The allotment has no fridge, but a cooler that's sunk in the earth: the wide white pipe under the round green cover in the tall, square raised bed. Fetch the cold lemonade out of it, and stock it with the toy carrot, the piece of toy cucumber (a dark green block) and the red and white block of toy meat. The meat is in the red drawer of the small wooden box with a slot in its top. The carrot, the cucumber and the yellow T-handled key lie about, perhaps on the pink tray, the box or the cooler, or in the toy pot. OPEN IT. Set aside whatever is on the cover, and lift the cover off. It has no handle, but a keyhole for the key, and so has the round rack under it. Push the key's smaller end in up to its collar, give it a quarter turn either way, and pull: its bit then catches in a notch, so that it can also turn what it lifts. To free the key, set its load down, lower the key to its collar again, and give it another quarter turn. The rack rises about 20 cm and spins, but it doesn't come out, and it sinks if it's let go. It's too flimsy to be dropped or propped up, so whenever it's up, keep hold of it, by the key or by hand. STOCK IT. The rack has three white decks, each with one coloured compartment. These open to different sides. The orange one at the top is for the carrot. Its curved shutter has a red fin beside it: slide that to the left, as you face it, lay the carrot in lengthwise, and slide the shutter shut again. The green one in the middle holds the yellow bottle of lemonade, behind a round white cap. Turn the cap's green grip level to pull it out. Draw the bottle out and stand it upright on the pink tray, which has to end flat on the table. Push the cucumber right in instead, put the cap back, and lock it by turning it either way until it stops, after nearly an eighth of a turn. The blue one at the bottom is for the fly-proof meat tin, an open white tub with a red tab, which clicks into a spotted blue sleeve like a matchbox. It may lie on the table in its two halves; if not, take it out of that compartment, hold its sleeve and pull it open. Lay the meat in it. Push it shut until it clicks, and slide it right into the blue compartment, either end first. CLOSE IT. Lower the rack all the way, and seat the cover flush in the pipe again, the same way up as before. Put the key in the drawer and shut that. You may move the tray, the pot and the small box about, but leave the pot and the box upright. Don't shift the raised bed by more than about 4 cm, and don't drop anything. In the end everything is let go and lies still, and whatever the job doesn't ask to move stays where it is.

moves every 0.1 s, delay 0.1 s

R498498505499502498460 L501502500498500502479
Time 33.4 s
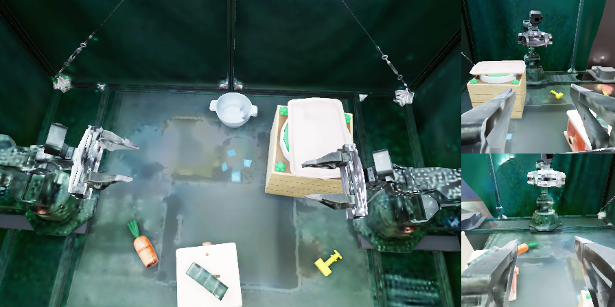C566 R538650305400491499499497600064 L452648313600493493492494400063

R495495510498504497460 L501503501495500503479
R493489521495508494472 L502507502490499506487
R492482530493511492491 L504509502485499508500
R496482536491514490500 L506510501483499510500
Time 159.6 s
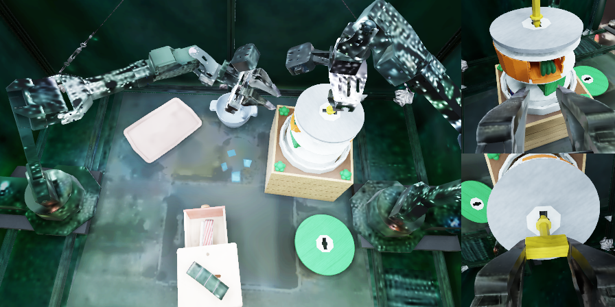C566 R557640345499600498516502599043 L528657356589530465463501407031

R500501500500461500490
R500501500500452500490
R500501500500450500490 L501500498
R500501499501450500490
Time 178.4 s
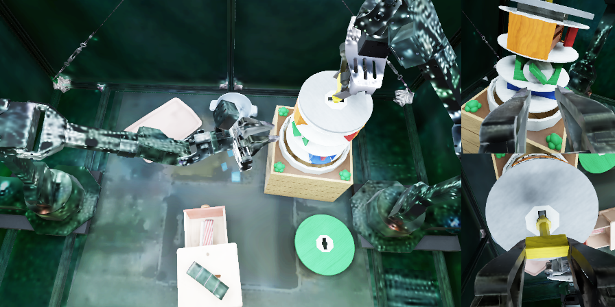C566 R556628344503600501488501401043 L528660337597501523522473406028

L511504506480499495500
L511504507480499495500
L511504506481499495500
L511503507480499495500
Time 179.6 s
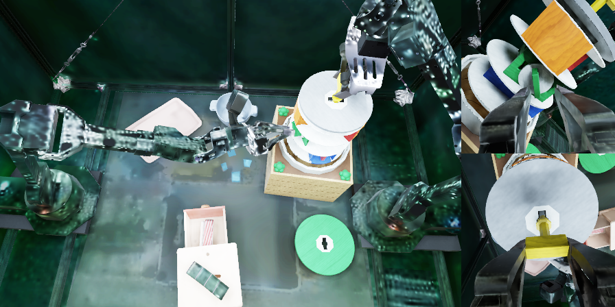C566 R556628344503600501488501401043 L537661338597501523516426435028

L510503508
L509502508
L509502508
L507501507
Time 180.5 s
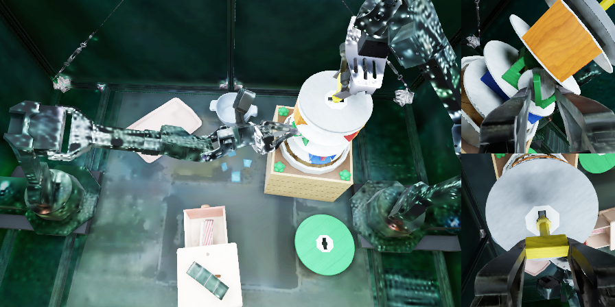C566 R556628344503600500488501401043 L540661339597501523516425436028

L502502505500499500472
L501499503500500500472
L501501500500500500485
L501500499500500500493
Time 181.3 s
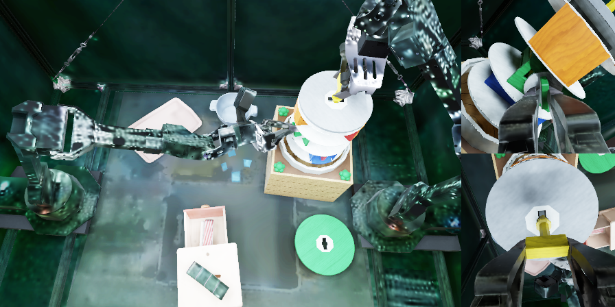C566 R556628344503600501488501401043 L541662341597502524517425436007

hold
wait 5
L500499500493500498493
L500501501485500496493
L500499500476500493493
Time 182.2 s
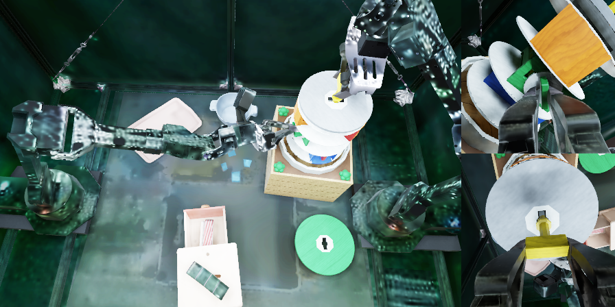C566 R556628344503600501488501401043 L541662340597501524516421441007

L500499500471500491493
L500499501468499490493
L500500501468500490493
L499500502472499492493
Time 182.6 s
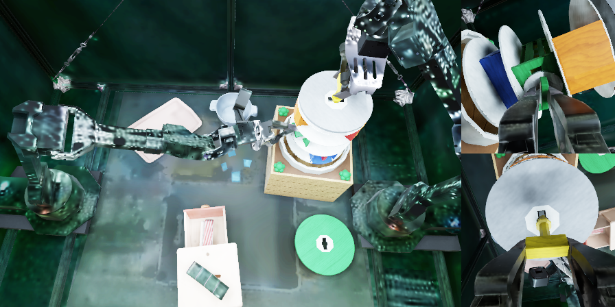C566 R556628344503600501488501401043 L541662340597501523507404474007

L499500502478500493493
L500500501487500496493
L499499501495500498493
hold
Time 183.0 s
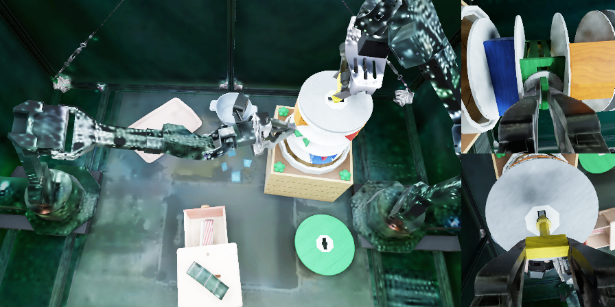C566 R556628344503600501488501401043 L541662340597501523501400499007

hold
hold
L498500500
L495500500
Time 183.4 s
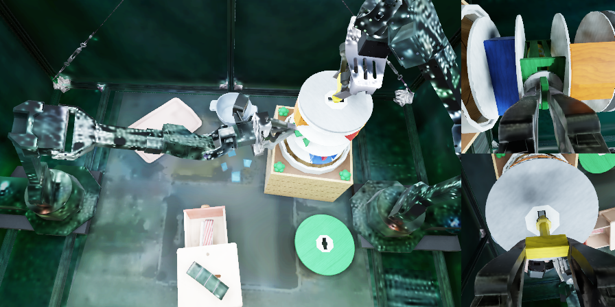C566 R556628344503600501488501401043 L541662340597500523500400500007

L493499500
L492500498
L491499497
L490499497
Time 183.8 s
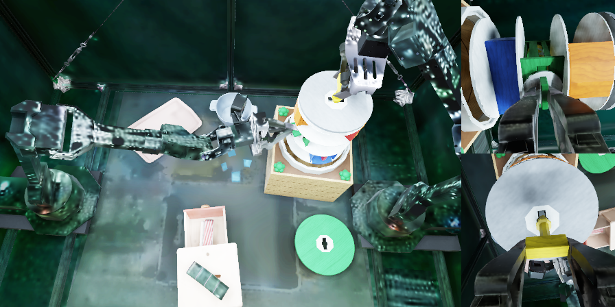C566 R556628344503600501488501401043 L539662340597500524500400500007

L490498496
L490499496
L490498496
L488500495
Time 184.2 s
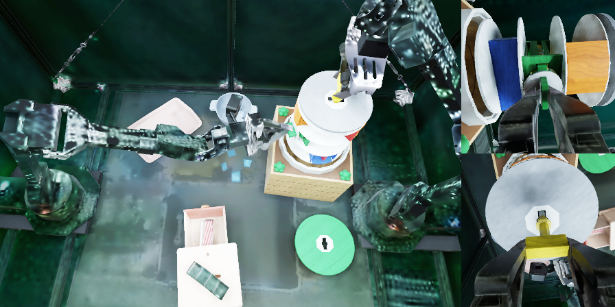C566 R556628344503600501488501401043 L536662340597500524500400500007

L486498494
L483498492
L481498490
L483499491
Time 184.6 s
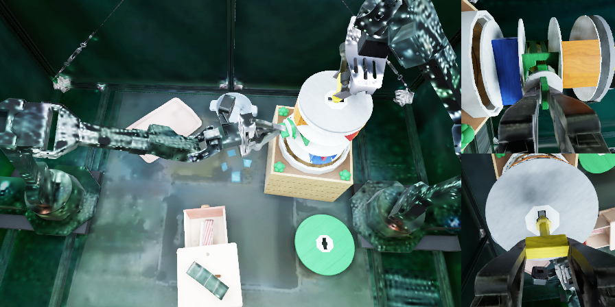C566 R556628344503600501488501401043 L532662339597500524500400500007

L486501492
L491501494
L496501496
L495505495499501504493
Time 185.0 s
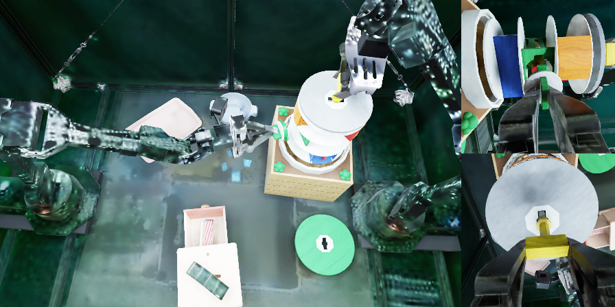C566 R556628344503600501488501401043 L528661338597499524499400499007

L492511492499503507493
L486520488498505512493
L482526485496506516493
L480532484495507520493
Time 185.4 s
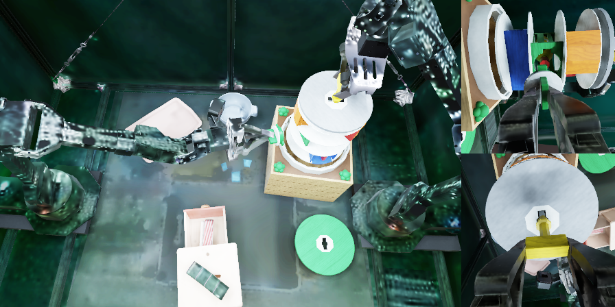C566 R556628344503600501488501401043 L525665336597508521508400501007

L480534484494507522493
L480535486494507523493
L481534490494506523493
L482533494495505524493
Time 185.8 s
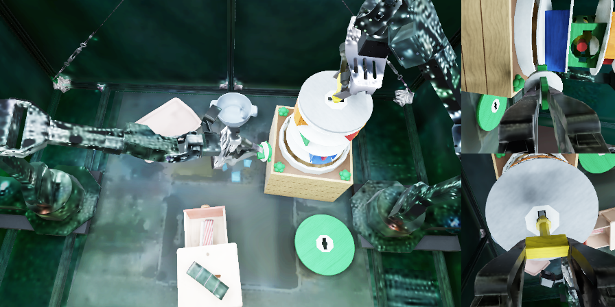C566 R556628344503600501488501401043 L519675331594533512532406505007

L483533498495504524493
L485527501495503523493
L487525502495503523493
L487528504496502524493
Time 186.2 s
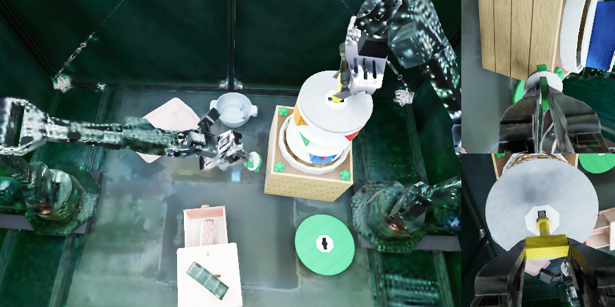C566 R556628344503600501488501401043 L513685330582558505557418506007

L486531506496501524493
L485531508496500524493
L484531508496500525493
L482532509496499525493
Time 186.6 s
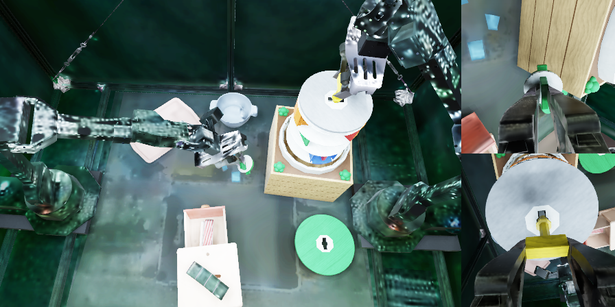C566 R556628344503600501488501401043 L509694332563578502577437508007

L480532509496499525493
L478532510497498525493
L477532510497498525493
L475533509497497525493
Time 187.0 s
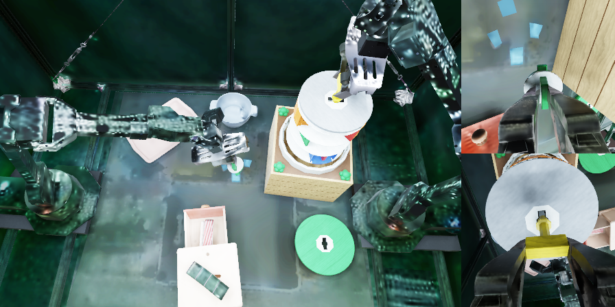C566 R556628344503600501488501401043 L503703335539592501592461510007

L474535508496497525493
L476535506497497522493
L478532506497497519493
L483525503498498514493
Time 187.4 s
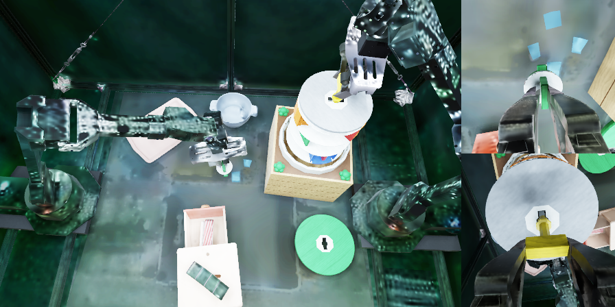C566 R556628344503600501488501401043 L496714338513599500598487512007

L488522502498498510493
L491519501499499507493
L493517501499499505493
L494515501499499504493
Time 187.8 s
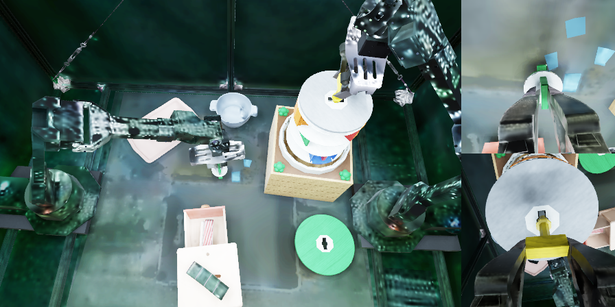C566 R556628344503600501488501401043 L493721339504600500599496513007

L494512500499498504493
L494511500499498503493
L495511500499499503493
L495512500499499503493
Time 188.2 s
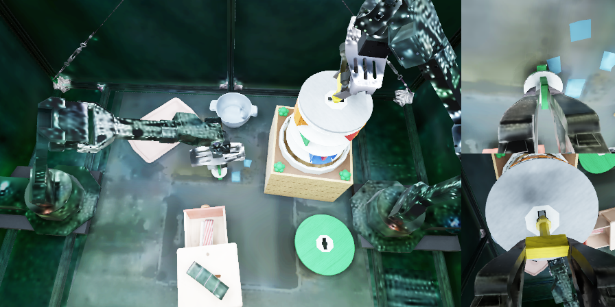C566 R556628344503600501488501401043 L493724339503600500599497513007

L494511499499499503493
L493510500499499503493
L493509500499499503493
L493509499499499503493
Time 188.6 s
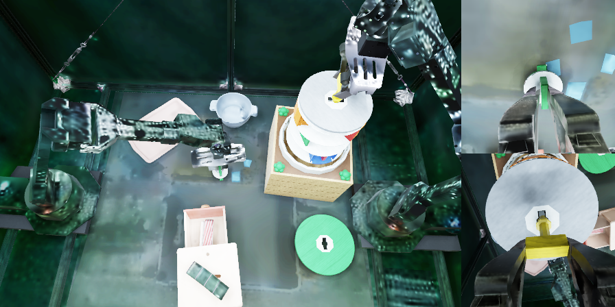C566 R556628344503600501488501401043 L493726339503600500599497513007

L493507499499499503493
L492508498498499503493
L492508499499499503493
L492508499499499503521
L493506499499499503521
L493506499499499503516
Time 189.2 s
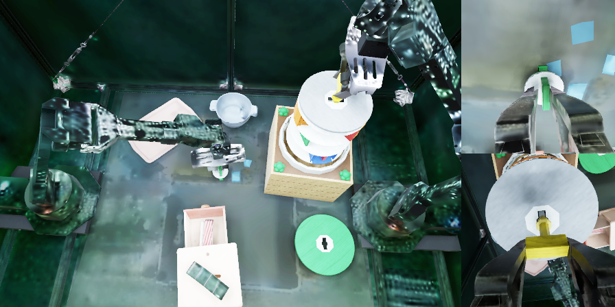C566 R556628344503600501488501401043 L493727339503600500599497513018

L495503500
L496502499
L496503500
L496502500
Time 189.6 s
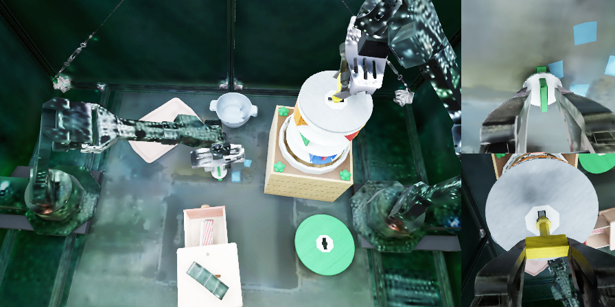C566 R556628344503600501488501401043 L493727339503600500599497514027

L497502499
L497502500
L497502500
L498502500
L497502500
L497502500
L497503500
L497503500
L497503499
L498502500
L497503500
L497503500
L498502499
L497502500
L497503500
L497502500
L497502500
L498502500
L497503500
L497496500
L498490500
L500478500500501499500
L504465500500503496500
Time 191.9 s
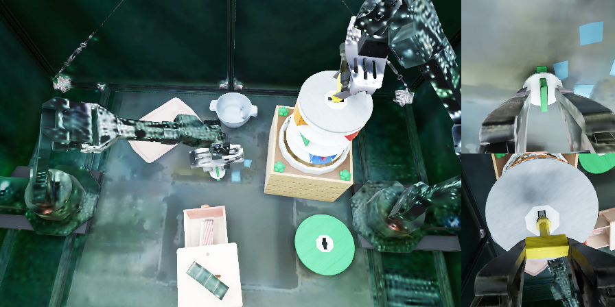C566 R556628344503600500488501401043 L491727339500600499599500514027

L513458499501507490500
L520456499503510485500
L524460497504512482500
L525463495504514480500
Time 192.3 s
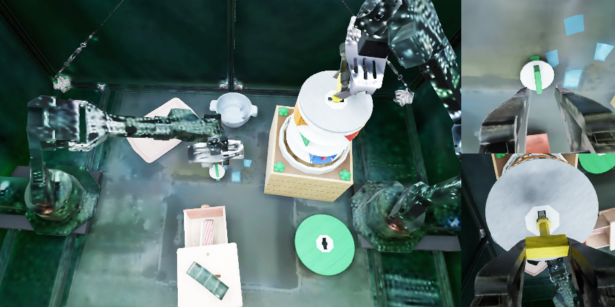C566 R556628344503600500488501401043 L493717339507600499600493507027

L524466493505516480500
L524467491505516481500
L523468490506516481500
L522468489507516480500
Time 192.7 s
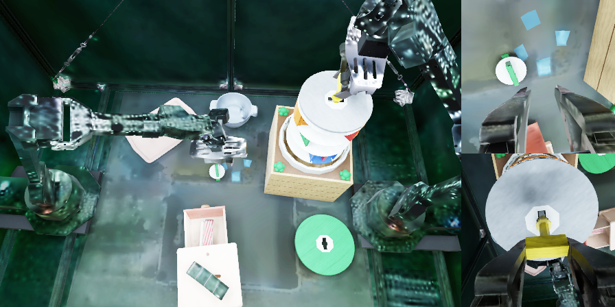C566 R556628344503600500488501401043 L499710338526596500596474490027

L521469490508516480500
L520469490509516481500
L520470490510516481500
L518471490510515482500
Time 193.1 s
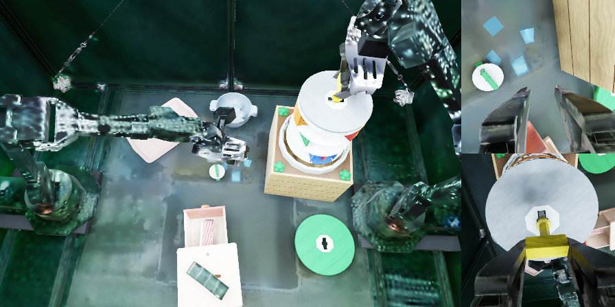C566 R556628344503600500488501401043 L504703336544590501586458470027

L517471490511515482500
L517470491512515482500
L516471491513514482500
L515471491513513482500
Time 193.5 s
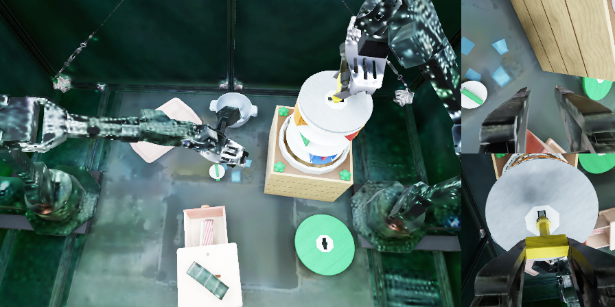C566 R556628344503600500488501401043 L509698333560580502570449451027

L515471491514513483500
L514472492515512483500
L513472493516511483500
L513471493517511483500
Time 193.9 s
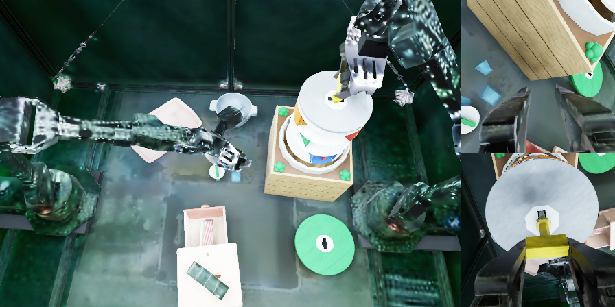C566 R556628344503600500488501401043 L512693332573568504553447434027

L513471495518510483500
L513471496518509484500
L513469498519508484500
L513468497520507484500
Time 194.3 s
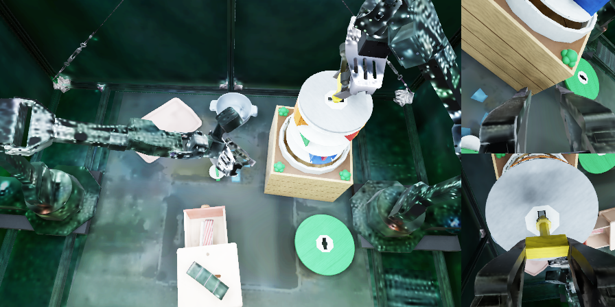C566 R556628344503600500488501401043 L515687332584554507537453420027

L514468499520505484500
L514467500519503484500
L514468502518502485500
L515470504519501485500
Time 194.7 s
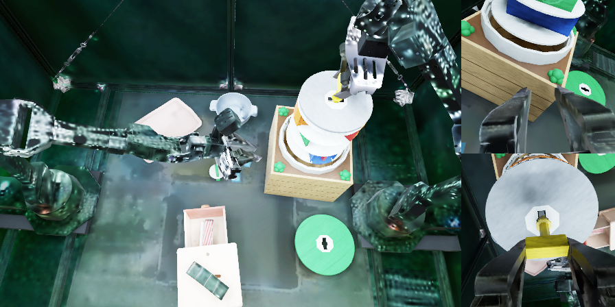C566 R556628344503600500488501401043 L519680332592538512525468408027

L516472505520500486500
L517469505520499486500
L520468506519498486500
L522463506519498485500
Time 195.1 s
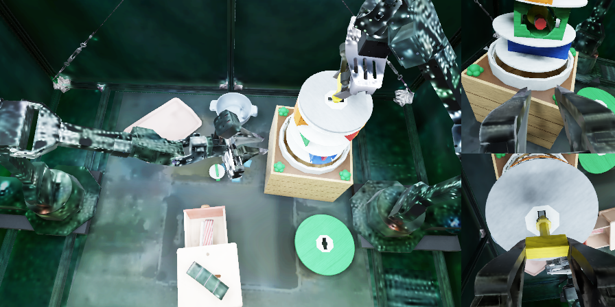C566 R556628344503600500488501401043 L523673335596521519522486403027

L520470505514498488500
L517476502509499491500
L513479501506499493500
L512482499505500494500
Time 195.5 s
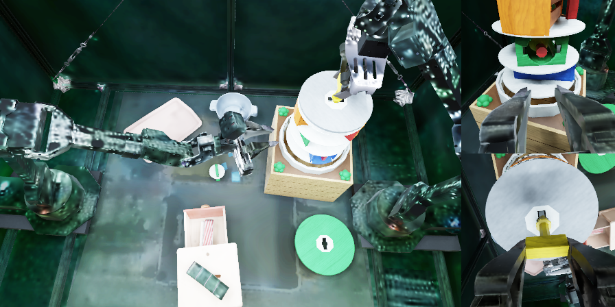C566 R556628344503600500488501401043 L528668338597508523523497403027

L511482500504499495500
L511484499504500496500
L512486499503500496500
L510486497502501496500
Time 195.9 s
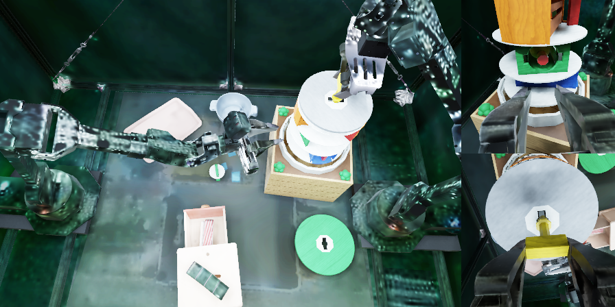C566 R556628344503600500488501401043 L531667339597506524524500403027

L507486498502500496500
L504486498502500497500
L504486498502500497500
L503486497502500497500
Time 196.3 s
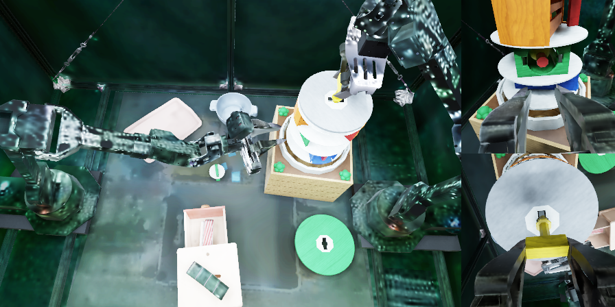C566 R556628344503600500488501401043 L532667339597505524524500403027

L503485497502501496500
L502488498501501497500
L502491498
L501495498
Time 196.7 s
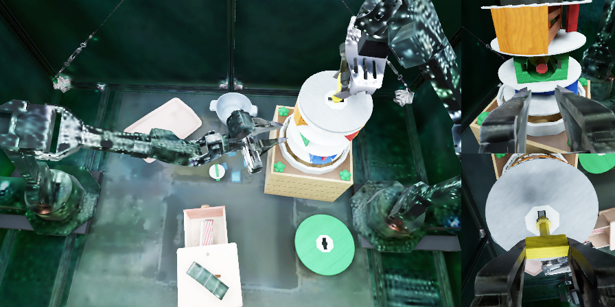C566 R556628344503600500488501401043 L533664339597503524524501403027

L500496498
L500498499
L500499499
L500498499
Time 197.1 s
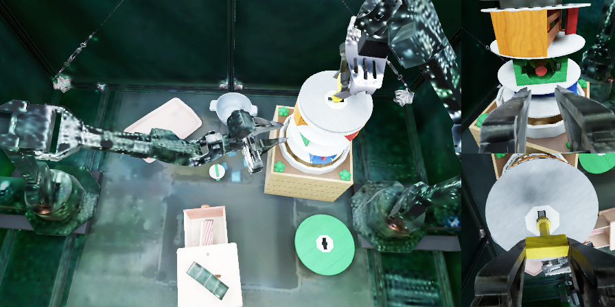C566 R556628344503600500488501401043 L533664338597502524524501403027

L500498500
L499498501
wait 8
L504501501500499500500
L508499502
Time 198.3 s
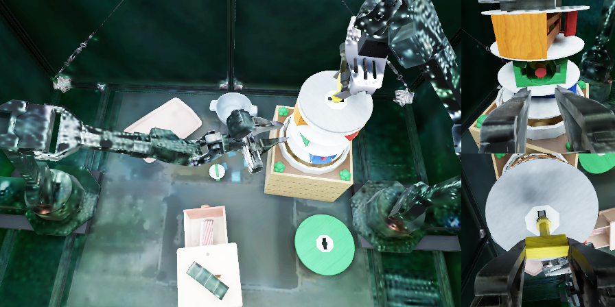C566 R556628344503600500488501401043 L533663338597502524524500403027

L515501503500497501500
L521506504500497502500
L522508504500498502500
L520508504
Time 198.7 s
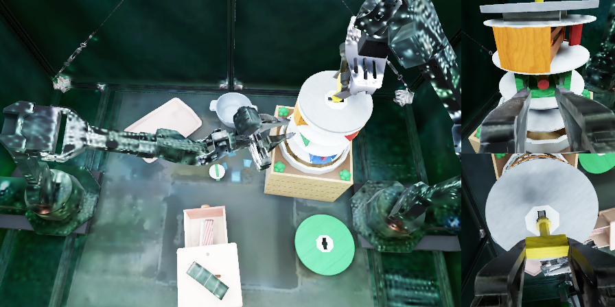C566 R556628344503600500488501401043 L538660340596500527527500404027

L517508505
L515509504
L512508504500500502492
L509509505500499502492
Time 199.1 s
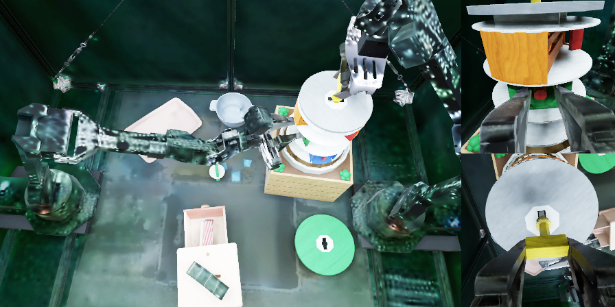C566 R556628344503600500488501401043 L543660340596500527527500404026

L507507505501499502495
L507508504
L505507503
L504508503
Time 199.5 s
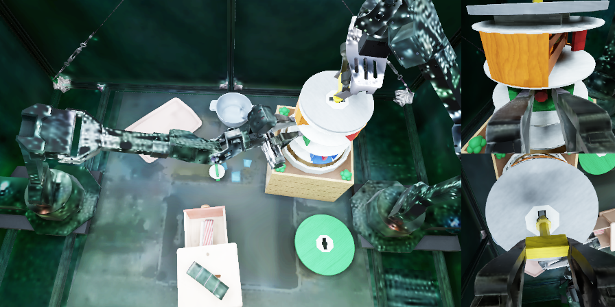C566 R557628344504600500487501401043 L544660340596501527527499404021

L504508502
L504508502
L504508502
L504508502
L504509502501500502479
L504509503501500502479
L505508499501501502490
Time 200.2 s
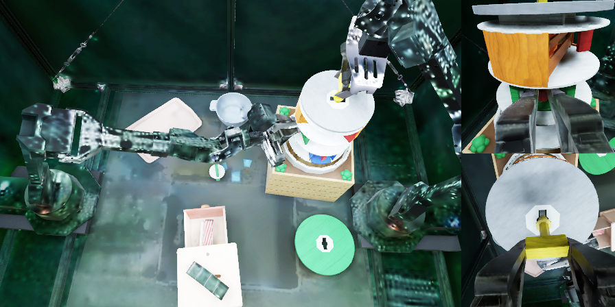C566 R557628344504600501487501401043 L544660341596501528528499404006

L503509503
L503509503
L503508504
L501508504
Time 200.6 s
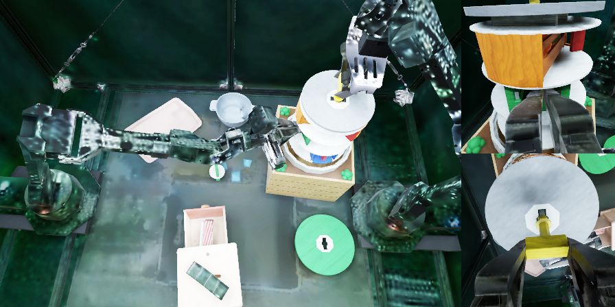C566 R557628344503600501487501401043 L545660340596501527527500404000

L501508503
L498509503
L496509502
L494508501
L492506500
L491502499
L491499499
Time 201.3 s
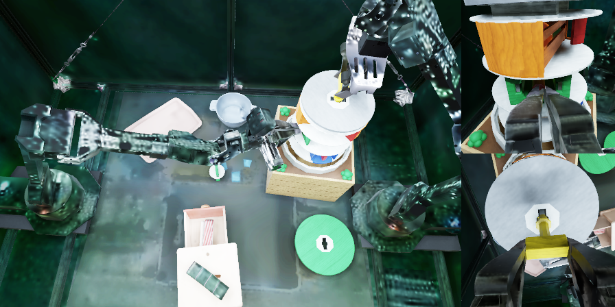C566 R557628344503600501487501401043 L543662340596502527527501404000

L491500499
L492500497
L493502498
L494502498
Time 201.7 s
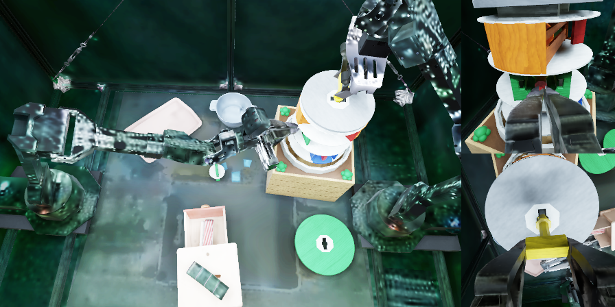C566 R557628344503600501487501401043 L540662340596502527527501404000

L497503497
L498503498
L498501499
L499502499
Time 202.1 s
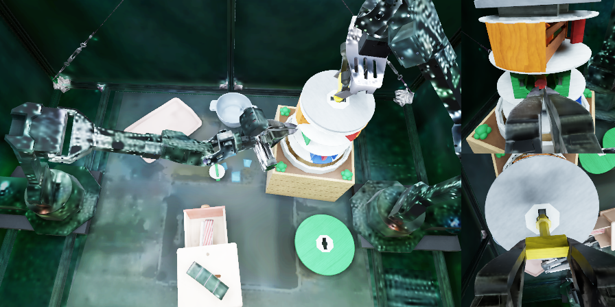C566 R557628344503600501487501401043 L540662340596502527527501404000

L499503499500500501524
L499502500500500501524
L500501499500500500517
hold
hold
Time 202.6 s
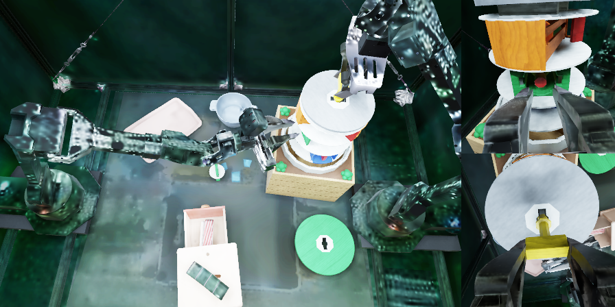C566 R557628344503600501487501401043 L539662340596502527527501404023

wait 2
L501501501
L502501501
L505502502
L507503502
L508504503
L508505502
L506505502
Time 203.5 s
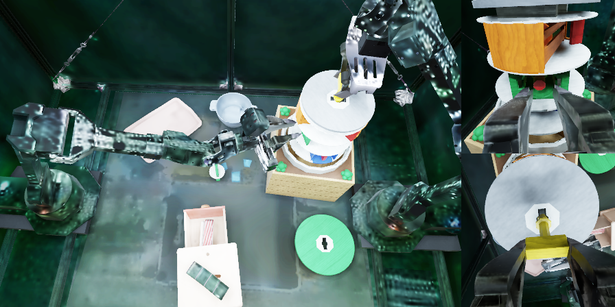C566 R557628344503600501487501401042 L540662339596501527527500404023

L504504502
L504505502
L503504502
L502502502
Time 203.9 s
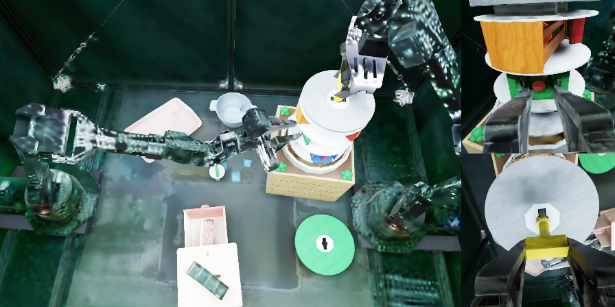C566 R557628344503600501487501401042 L541662339596502527527500404023

L501502502
L501501502500500501476
L500501502500500500476
L500499502500500500489
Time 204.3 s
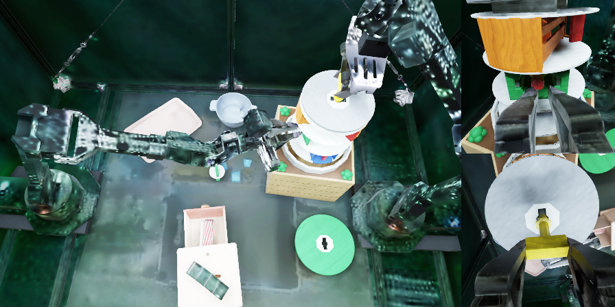C566 R557628344503600501487501401042 L542663339596502527527501404006

hold
hold
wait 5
L500499500500500500524
L500499500500500500524
